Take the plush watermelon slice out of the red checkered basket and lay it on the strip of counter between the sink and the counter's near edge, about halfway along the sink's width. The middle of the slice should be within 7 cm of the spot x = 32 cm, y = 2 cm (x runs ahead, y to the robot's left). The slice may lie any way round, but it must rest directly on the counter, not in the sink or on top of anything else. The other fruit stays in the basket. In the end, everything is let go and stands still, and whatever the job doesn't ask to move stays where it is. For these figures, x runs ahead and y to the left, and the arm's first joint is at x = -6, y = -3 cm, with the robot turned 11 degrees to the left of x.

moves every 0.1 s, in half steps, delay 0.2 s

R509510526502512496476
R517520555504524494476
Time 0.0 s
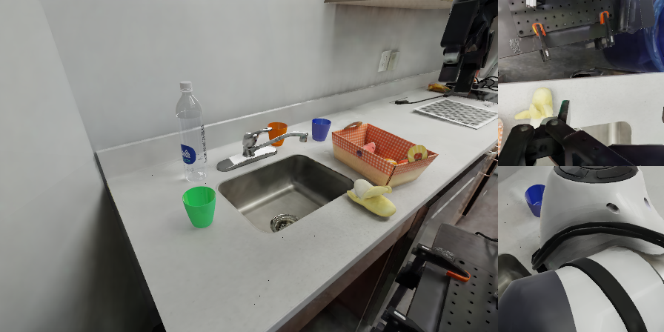C531 R584527355486594469421470446088e649451271

R519522559504526492479
R526528573505530490489
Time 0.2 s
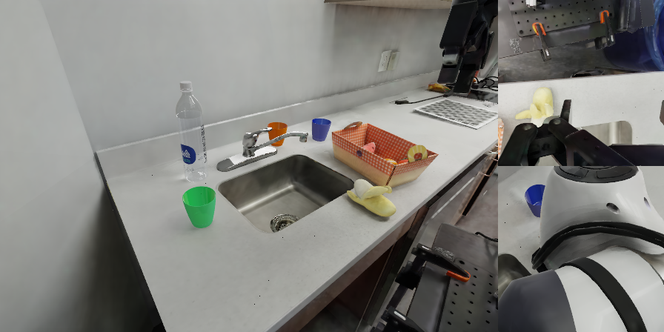C531 R584528356485594470420470448080e648451271

R530530582505534488500
R528526580505532490500
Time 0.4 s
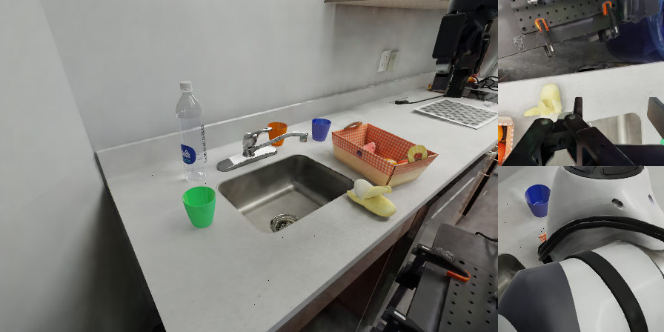C531 R584529359484594471417471452066e647450272

R529526586505534488500
R531526592505538488500
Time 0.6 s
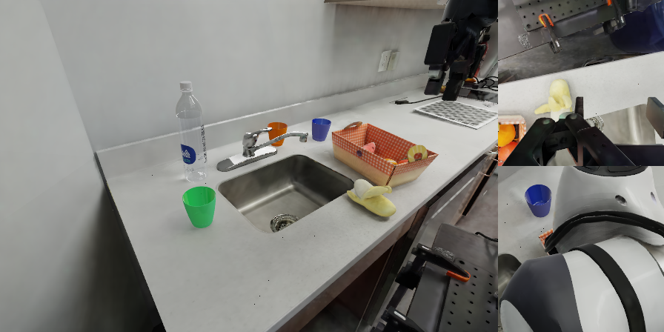C531 R586532365484595474412474459064e645449274

R530522584505534488500
R531524588505536486500
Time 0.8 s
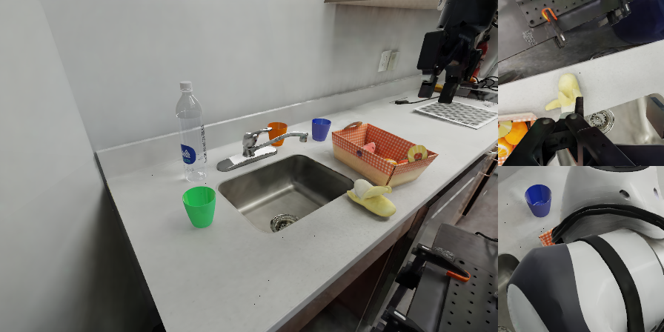C531 R588535370483596476409476466064e642448276

R533526592505538486500
R530522584505534486500
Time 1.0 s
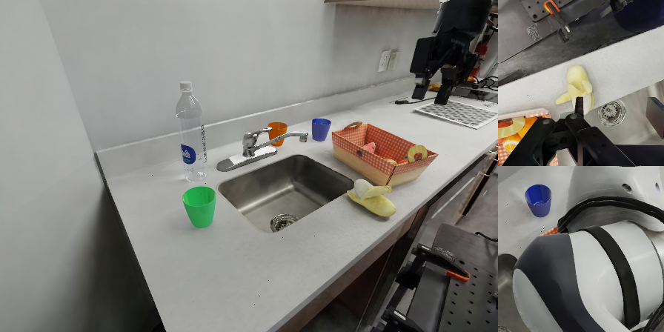C531 R590537376483596479406478474064e640446279

R531526588505534486500
R533530592505536486500
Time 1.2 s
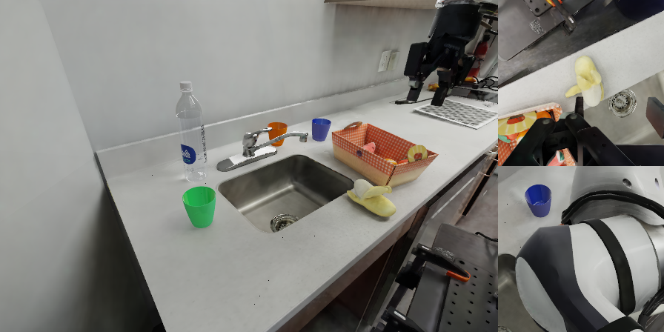C531 R591540381484597482403481482064e637445282

R530526584505534488500
R531530588503534486500
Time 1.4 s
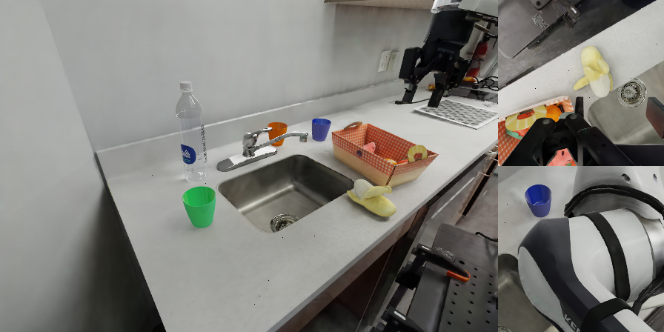C531 R593542386485598484402483490064e635444285

R533532592505538486500
R530528584505534488500
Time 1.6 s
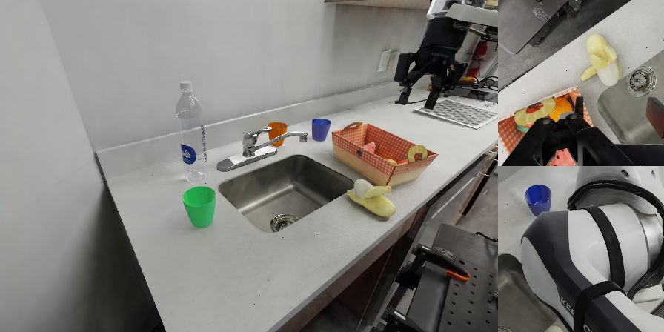C531 R594544391485598486401485496064e633444288

R529532586505534488500
R531534590505536488500
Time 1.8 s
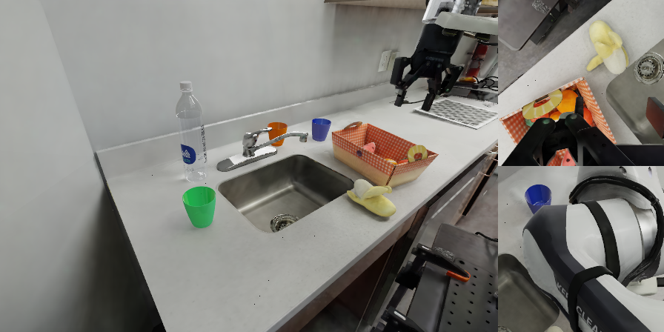C531 R596547397487599489401488507064e630443293

R528530582503534488500
R527536586503536488500
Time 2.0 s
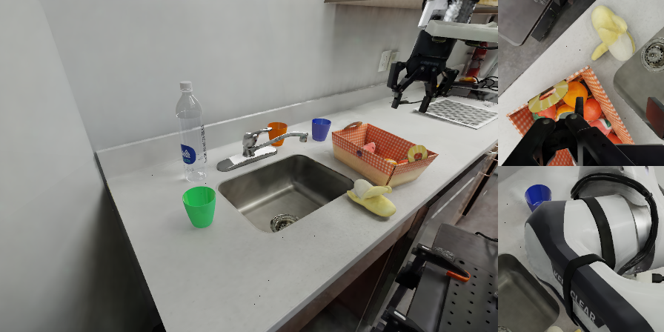C531 R598550402489599491402490515064e627443297

R527540590505538488500
R524534581505534490500
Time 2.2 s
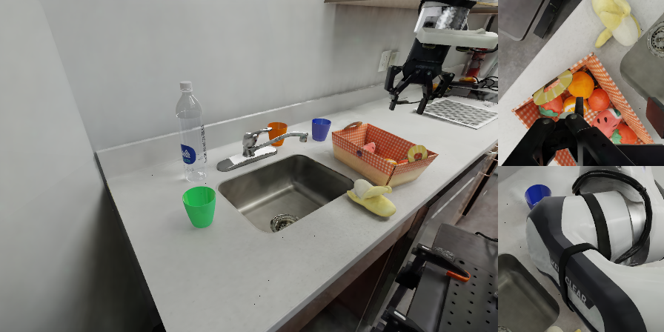C531 R600552406490599492403492521064e626443301

R524538579505534490500
R522534577504534492500
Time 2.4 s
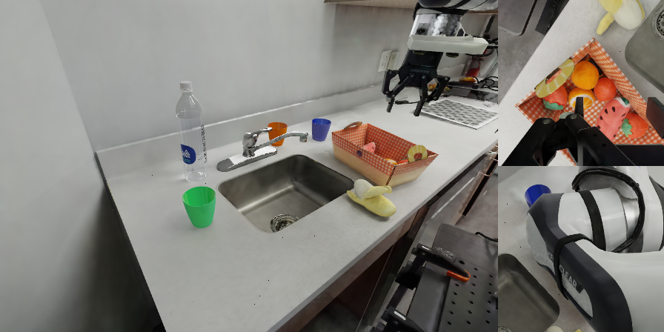C531 R602556413493600495405495531064e622444306

R520532571504532494500
R517526563502526494500
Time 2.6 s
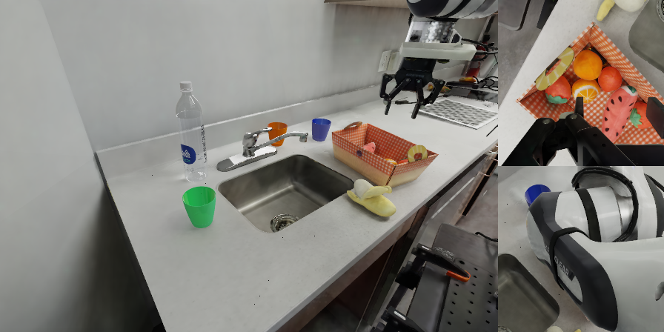C531 R604559417495600496408497538064e620445311

R513522555502522496500
R510516547502520496500
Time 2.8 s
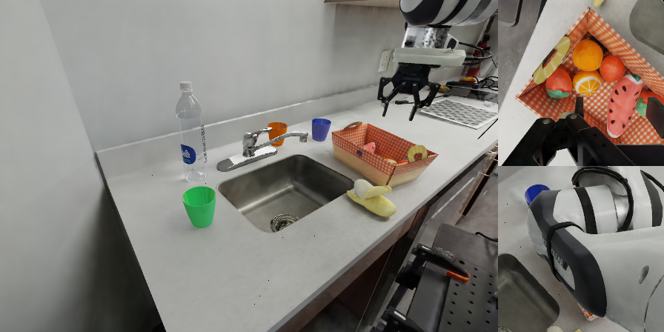C531 R605562421497600498410498544064e618446315

R508512540502518498500
R508510536502516498500
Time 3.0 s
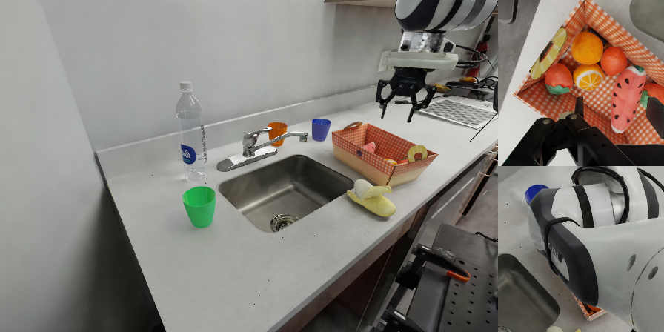C531 R606564424498600498412499548064e617447317

R508508534502514498500
R508506532502512498500
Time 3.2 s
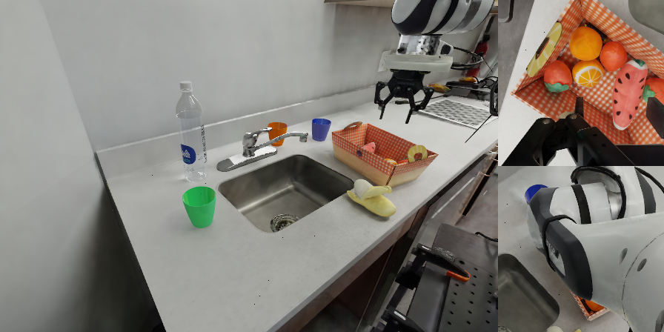C531 R606565426499600498414500551064e615447320

R506506530502512498500
R506506530504512500500
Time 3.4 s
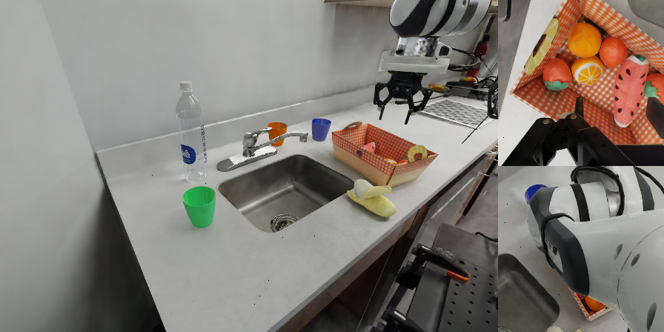C531 R607566427500600499415500553064e615448321

R505504526502510500500
R503500520502508500500
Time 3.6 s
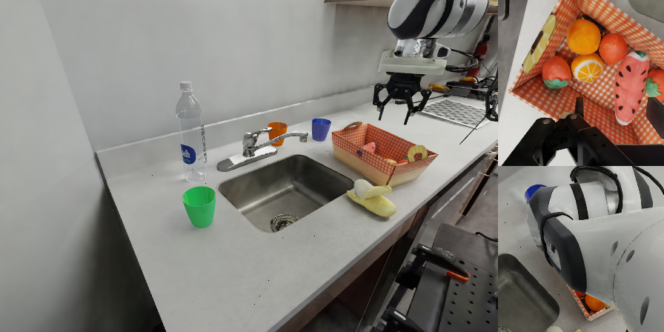C531 R607567429500600499417501555064e614448322

R503496516
R501494516
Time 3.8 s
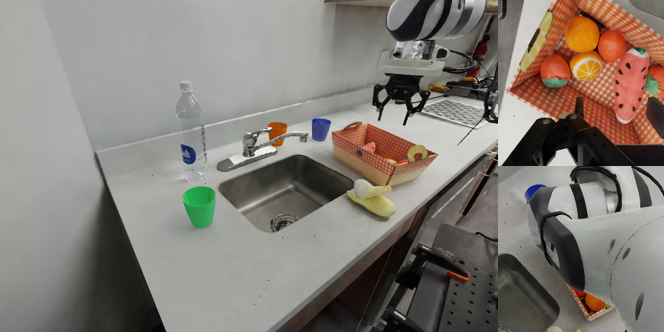C531 R607568429500600499417501556064e614449323

R501494514
R501494514
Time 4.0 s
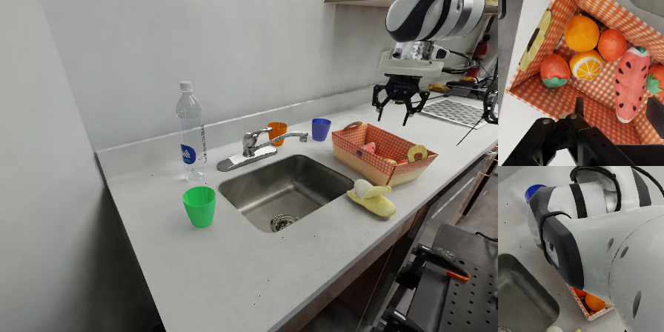C531 R607568430501600499418501557064e613449323

R501496512
R502498508
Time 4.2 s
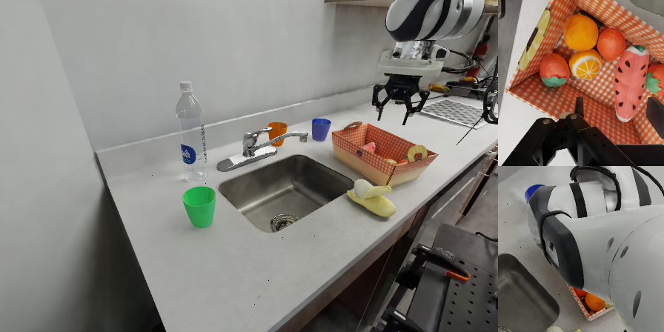C531 R607568430501600500418501557064e613449323

hold
hold
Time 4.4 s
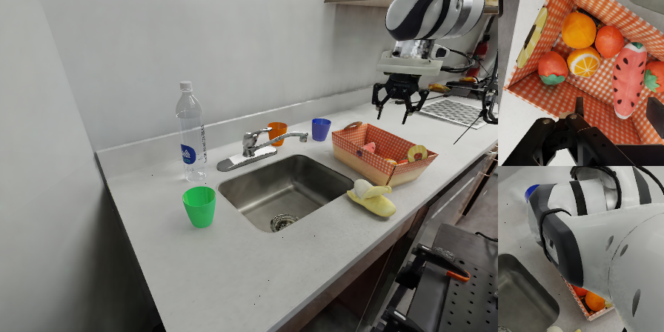C531 R608567431500600500419500558064e613449324

hold
hold
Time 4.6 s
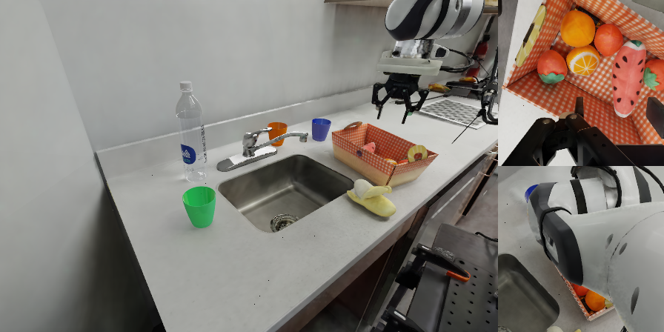C531 R608567432500600500419500558064e613449324

hold
hold
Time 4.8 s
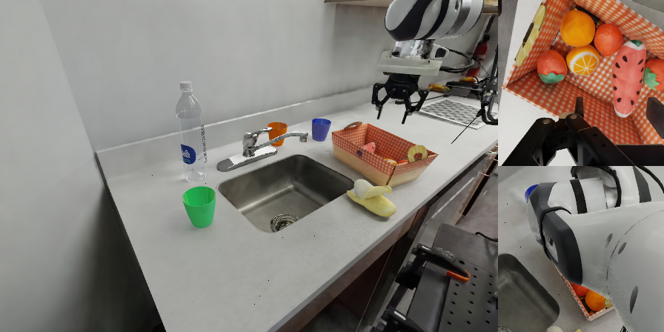C531 R608568432500600500419500559064e613449324

R493508520500498500500
R488516543500496500500
R483536563
R480554577498492500500
